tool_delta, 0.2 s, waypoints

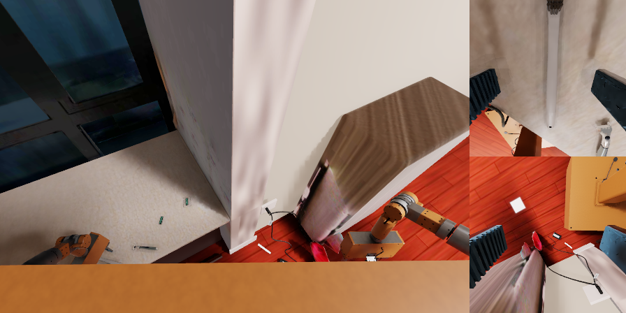R 431 863 169, 0 97 -25, -100 0 -2, 88. L -597 1080 214, 0 100 0, 24 0 97, 88. Base. Camera 1115, -1 81 59, 100 1 0

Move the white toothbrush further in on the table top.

R500500500500500500500 L492503510500500502500 B500500500
